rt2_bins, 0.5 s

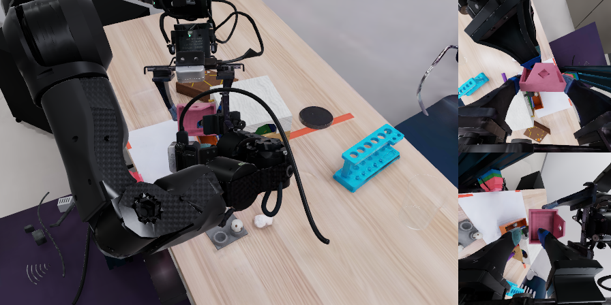R 178 -118 219, -13 88 -45, 18 47 87, 29. L 183 -87 235, -18 -47 -87, -91 41 -3, 66. Camera -18 -644 771, 29 62 -73, 91 -43 0

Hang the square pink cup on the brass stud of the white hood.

0 127 133 125 128 127 129 255 128 128 128 128 128 128 187
